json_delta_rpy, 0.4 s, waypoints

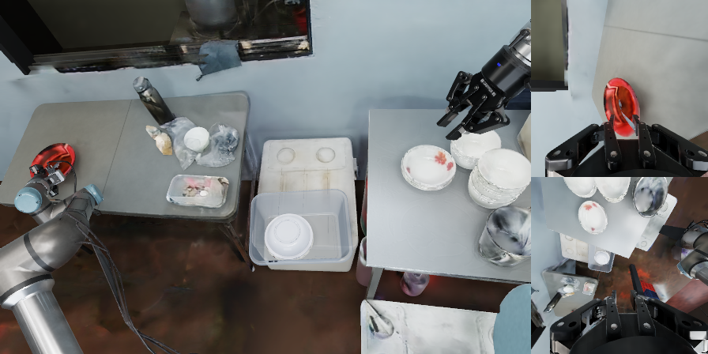R 491 -233 470, -17 51 -85, -95 -31 0, 32. L 693 1113 0, 69 47 -55, -46 -32 -83, 40. Camera -7 -6 1072, 53 18 -83, 9 -98 -16

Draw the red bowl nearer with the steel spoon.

{"right": {"position": {"x": 0.1, "y": 0.0, "z": 0.1}, "rotation": {"roll": 0.0, "pitch": 0.0, "yaw": -0.1}}, "left": {"position": {"x": -16.2, "y": -16.9, "z": -66.5}, "rotation": {"roll": 0.0, "pitch": 0.4, "yaw": 0.0}, "grip": 0.45}}
